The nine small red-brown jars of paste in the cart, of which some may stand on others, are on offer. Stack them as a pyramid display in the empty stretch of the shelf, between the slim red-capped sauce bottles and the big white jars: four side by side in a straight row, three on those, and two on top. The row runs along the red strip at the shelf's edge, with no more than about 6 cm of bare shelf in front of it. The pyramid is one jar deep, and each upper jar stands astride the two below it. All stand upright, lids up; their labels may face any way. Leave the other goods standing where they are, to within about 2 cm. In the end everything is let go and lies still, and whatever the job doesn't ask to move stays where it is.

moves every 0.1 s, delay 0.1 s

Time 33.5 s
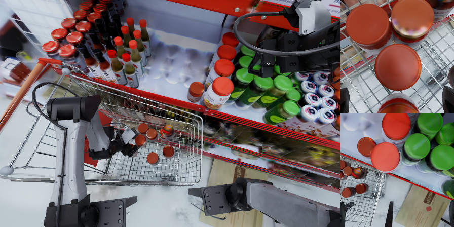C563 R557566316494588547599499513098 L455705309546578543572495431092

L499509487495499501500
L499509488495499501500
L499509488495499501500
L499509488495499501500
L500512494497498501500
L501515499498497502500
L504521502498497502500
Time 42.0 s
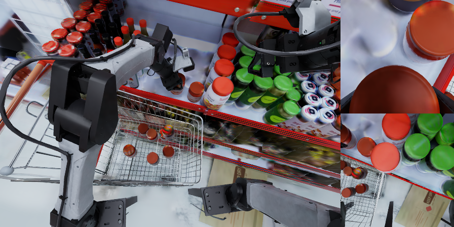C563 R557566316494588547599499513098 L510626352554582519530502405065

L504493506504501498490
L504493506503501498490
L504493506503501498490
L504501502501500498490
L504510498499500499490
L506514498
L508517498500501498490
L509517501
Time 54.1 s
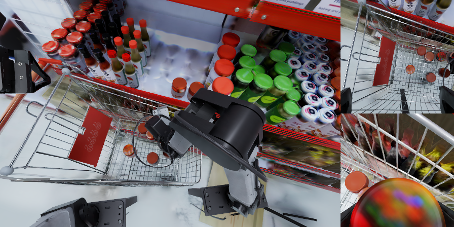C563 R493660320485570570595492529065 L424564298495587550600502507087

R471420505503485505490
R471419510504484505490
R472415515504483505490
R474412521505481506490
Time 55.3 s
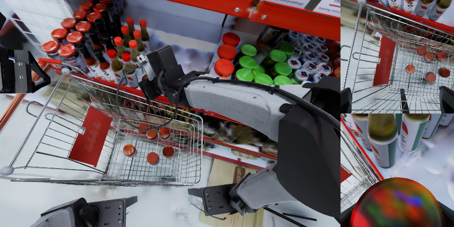C563 R480615339457568559577495563065 L424564298495587550600502507087

R480481539504481506490
R483480544505482507490
R483477540507484508490
R482477531507485508490
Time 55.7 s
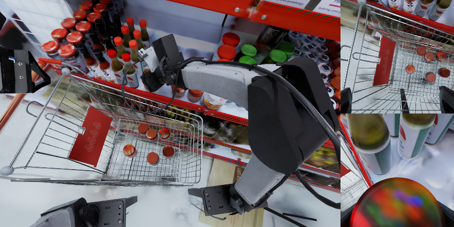C563 R480620351451572549568496573065 L424564298495587550600502507087

R481476517506487508490
R482478513506489508490
R482478512506490508490
R482478514507492508490
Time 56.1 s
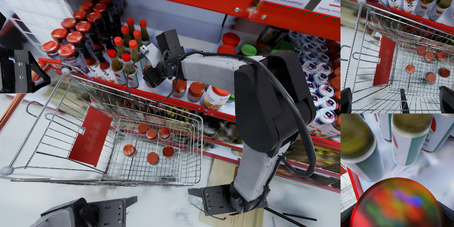C563 R479623356447572545562497578065 L424564298495587550600502507087

R485478516507493508490
R486476515507494508490
R485474514508494508490
R484473513508495509490
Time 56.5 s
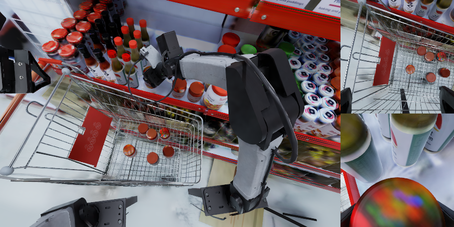C563 R478626358446572543560498580065 L424564298495587550600502507087

R483474512508495509490
R483473512508495509490
R484470512509495509490
R484467512509496509490
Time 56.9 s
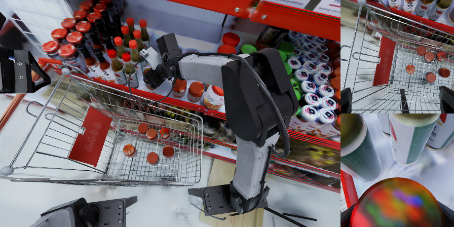C563 R478629358446573541559498580065 L424564298495587550600502507087

R484464512510496510490
R484464512510496510490
R484464512509496510490
R485465511509496509490
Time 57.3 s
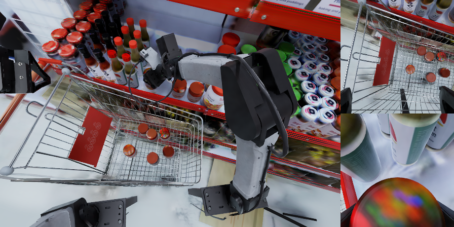C563 R478629359446573542559498581065 L424564298495587550600502507087

R485466511509496509490
R485466511509496509490
R485466511508496509490
R485466511508496509490
R485466511509496509490
R485467510508496509490
R485467510508496509490
R485467510508496509490
R485467510508496509490
R485467510508496509490
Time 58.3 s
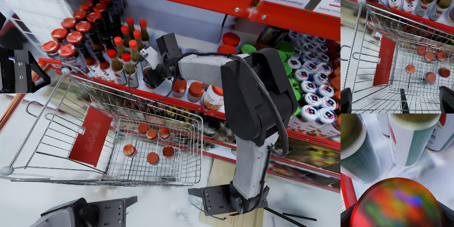C563 R478628359445572542559498581065 L424564298495587550600502507087

R487469510508497508490
R490475507507498506490
R495483504504499504490
R497488501503499503490
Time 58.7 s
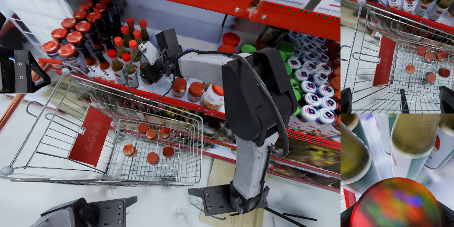C563 R475624361440567544557497582065 L424564298495587550600502507087

R498488500502499502490
R498489501
R499489501
R499489501
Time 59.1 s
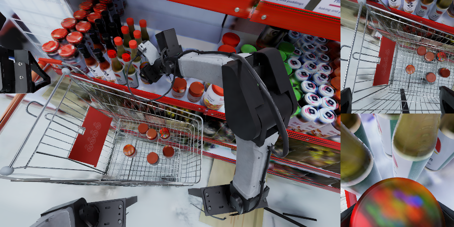C563 R474623361440567544557497582065 L424564298495587550600502507087

R499489501
R501504498499501499490
R503518495497502497490
R503525492495502496490
R503532489494503495490
R504538489494503494490
R506542489493504493490
R504542490494503494490
R502538491495503496490
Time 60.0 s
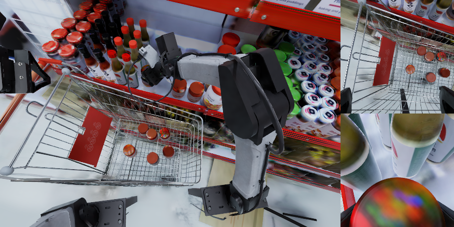C563 R476628360442569543558498582065 L424564298495587550600502507087

R501533492496503497490
R500528493497502497490
R500523493497502497490
R500520493497502497490
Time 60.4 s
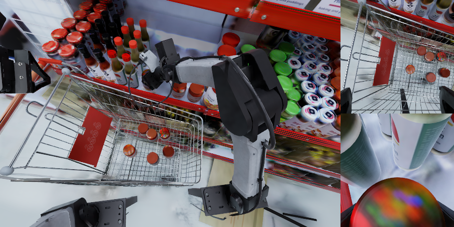C563 R476633360443570542558498581065 L424564298495587550600502507087

R503519491496502497527
R505519490494502496527
R505520489494502496523
R507523486492502495500
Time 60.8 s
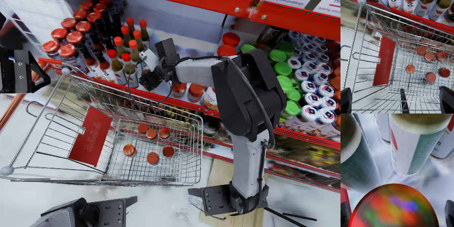C563 R475632361442569544558497581091 L424564298495587550600502507087

R515523478489501493500
R522523471487501491500
R528513465486502490500
R531501459487502489500
R532495454488503488500
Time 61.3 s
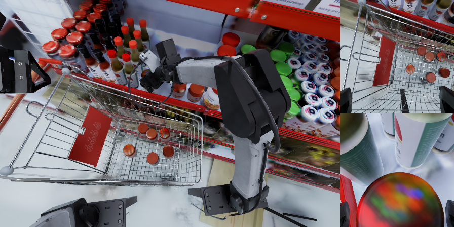C563 R477631358443571542558499582091 L424564298495587550600502507087

R532496449488503487500
R531507448487503485500
R530520443485503483500
R528529437483502482500
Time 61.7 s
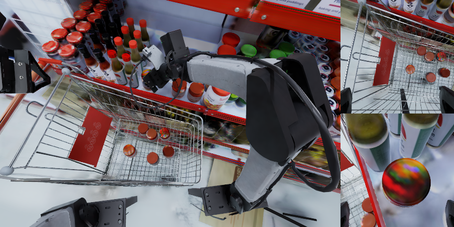C563 R482620350446573542559497581091 L424564298495587550600502507087

R526533431482501481500
R523531442484502483500
R525534445485502484500
R527540445485502483500
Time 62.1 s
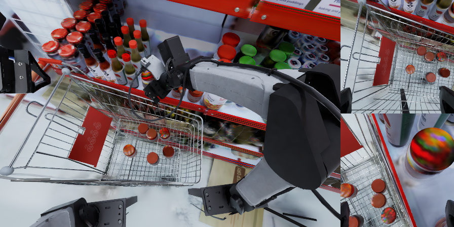C563 R485621337452580536557497582091 L424564298495587550600502507087

R530545438484502482500
R526540448486502484500
R526541451488501484500
R526545454490500485500
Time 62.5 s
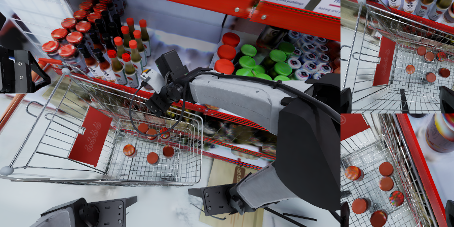C563 R487626326458585530556498583091 L424564298495587550600502507087

R527549452490499484500
R527552454490498484500
R527551459491497485500
R529553461491497485500
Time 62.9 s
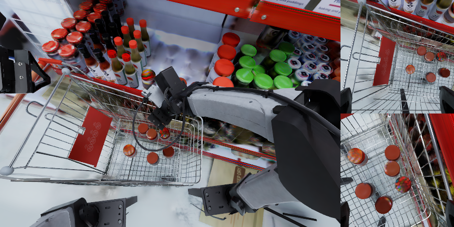C563 R490636316463590525553498585091 L424564298495587550600502507087

R528549465491497485500
R529553464491496484500
R531557462490496483500
R534562458489495483500
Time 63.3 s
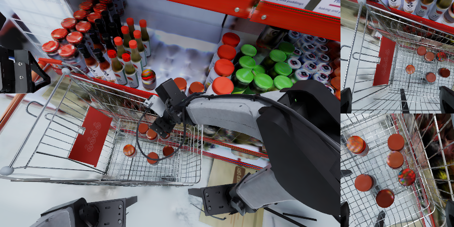C563 R493644311466592522550498587091 L424564298495587550600502507087

R533555461490496484500
R533553463491496484500
R533553463492495484500
R535558460491495484500
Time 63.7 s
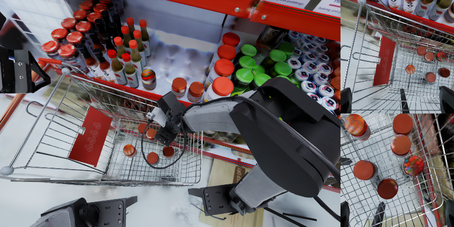C563 R496656305471594517546498589091 L424564298495587550600502507087

R535551461491496484500
R535550463491496484500
R534550465492495485500
R537556462492495484500
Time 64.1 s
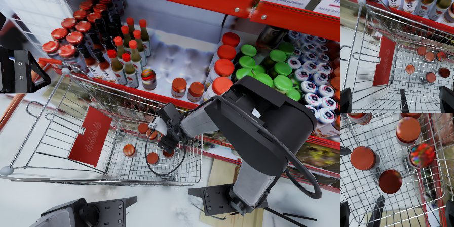C563 R499667301475596514543498590091 L424564298495587550600502507087

R538548461491495484500
R535547464493495485500
R531548469494495487500
R532549469494496487500
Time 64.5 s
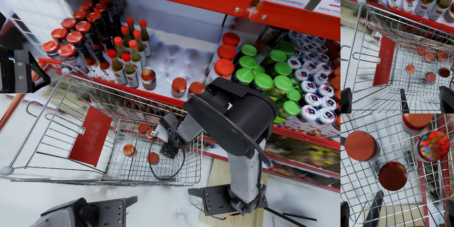C563 R502679297479597511539498592091 L424564298495587550600502507087

R530551472494496487500
R523546480496496489500
R519538483497497490500
R521534481496498490500
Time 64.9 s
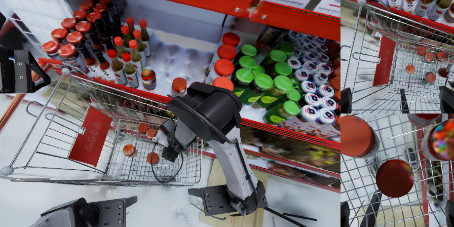C563 R503692296480598510536497593091 L424564298495587550600502507087

R525531477495498490500
R527532475494498489500
R529530473493499488500
R529527473493499488500
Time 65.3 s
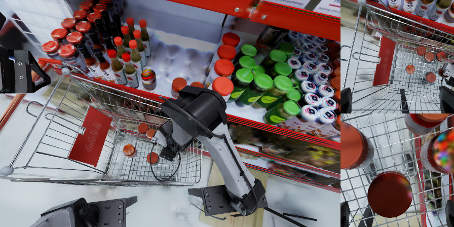C563 R501698298478597513535495594091 L424564298495587550600502507087

R529523473493499488500
R527516474493500490500
R526509476492501492500
R526509475492501491500
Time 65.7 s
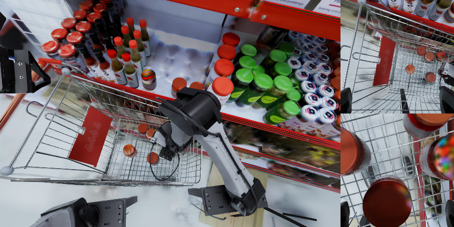C563 R500700299477596515535494593091 L424564298495587550600502507087

R528510473491501490500
R527510472491500490500
R528510472491500490500
R527510472491500490500
R528510472491500490500
R528510472491500490500
R528510472491500490500
R528510472491500490500
R528510472491500490500
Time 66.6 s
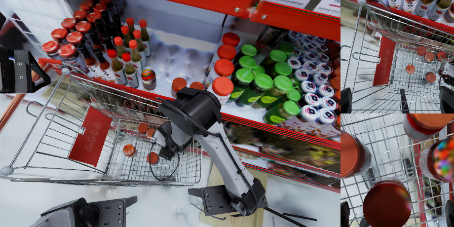C563 R499700299476596514535495594091 L424564298495587550600502507087

R526509474492500490500
R521508480493500491500
R515506487496500494500
R511505490497500495500
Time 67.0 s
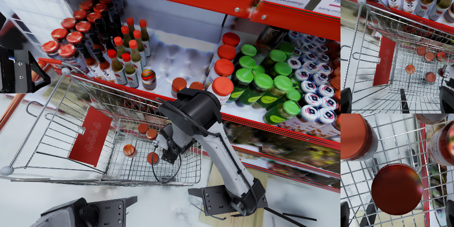C563 R503701295480598510535498594091 L424564298495587550600502507087

R510505491497500495500
R510505492498500495500
R510505492498500495500
R510505493498501496500
R510504493498501496500
R510504493498501496500
R510505492498500496500
R509505492498500496500
R509504493498500496500
R509504493498500496500
R509504493498500496500
R505508497500501497500
R500512501501501498500
R499519502502501498500
R500524502502502497500
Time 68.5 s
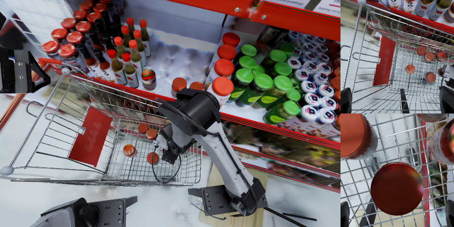C563 R503703295481598510535497594091 L424564298495587550600502507087

R502527500501502497500
R503528498500502497500
R503527498
R503526497
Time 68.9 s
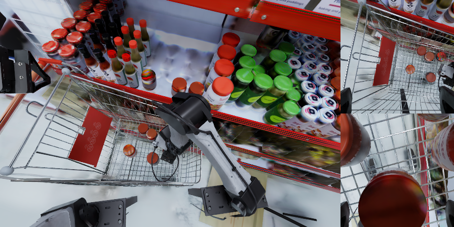C563 R503710297482598511535496594091 L424564298495587550600502507087

R504522497
R504519496
R504512496500501498460
R504508496500501498460
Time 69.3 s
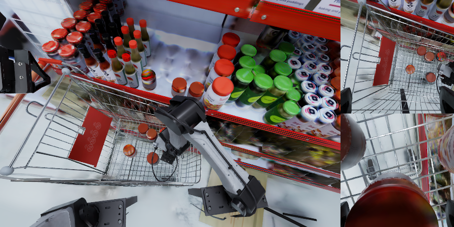C563 R503716297482598511535496594091 L424564298495587550600502507087

R504505496500501498466
R505505496500501498475
R505505496500501498475
R505505496500501498475
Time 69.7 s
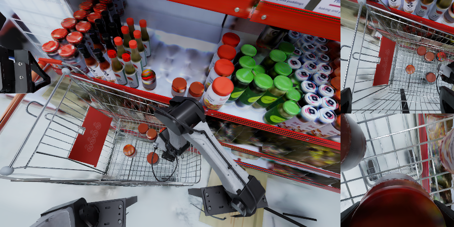C563 R502716297481598511535496594066 L424564298495587550600502507087

R504495494
R504484493499501498490
R502470498499502499490
R498457505500503500490
R491443516502504503490
R489435520503505504490
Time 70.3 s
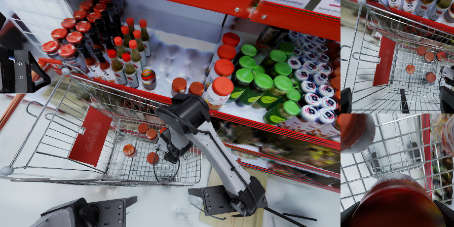C563 R505709294484598508535498594066 L424564298495587550600502507087

R492429518502505504490
R496428514500506504490
R496428512499506503490
R494427511498506503490
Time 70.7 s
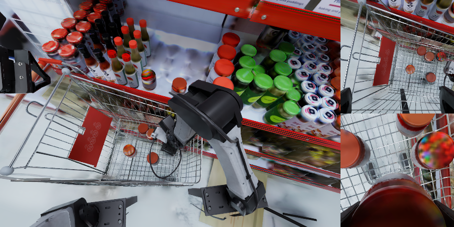C563 R502690301479597514538495592066 L424564298495587550600502507087

R490428512499506503490
R488428514499506503490
R487427516499506503490
R487424516499507503490
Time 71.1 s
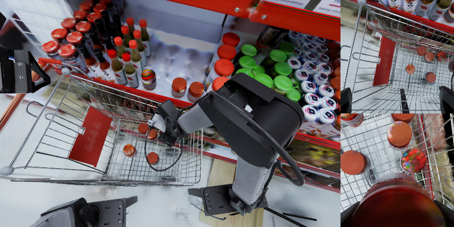C563 R498665307476596517542494591066 L424564298495587550600502507087

R488422516499507503490
R490421515499507503490
R491421517499507503490
R492421520499507503490
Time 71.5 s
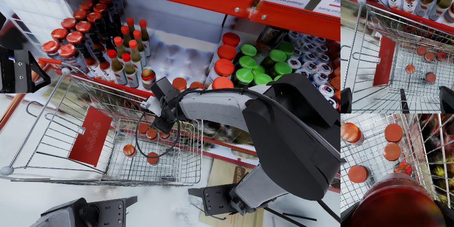C563 R493642313474595520546494588066 L424564298495587550600502507087

R491429528498505503490
R491437536498503503490
R495453539498501503490
R499472538497499501490
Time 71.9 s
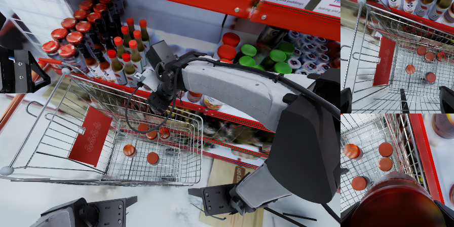C563 R489620325471593523551495586066 L424564298495587550600502507087

R502485530496497500490
R502490528497496500490
R499488528500495502490
R497487527501495503490
